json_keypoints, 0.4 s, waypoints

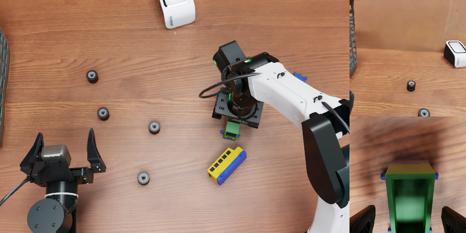R 328 -112 25, -1 -1 -100, -30 -95 1, 60. L 241 253 189, 100 3 -7, 4 -100 7, 97. Camera 24 60 916, 33 -3 -94, -4 -100 2
{"right": {"points": [329.4, -110.8, 145.4, 340.1, -73.1, 25.1, 316.1, -149.9, 25.8]}, "left": {"points": [121.2, 248.7, 197.0, 243.1, 194.1, 193.2, 238.7, 311.1, 185.1]}}

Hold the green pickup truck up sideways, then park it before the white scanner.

{"right": {"points": [325.6, -115.2, 138.0, 334.0, -79.0, 17.4, 311.3, -153.7, 18.7]}, "left": {"points": [121.2, 248.7, 197.1, 243.1, 194.1, 193.3, 238.7, 311.1, 185.2]}}
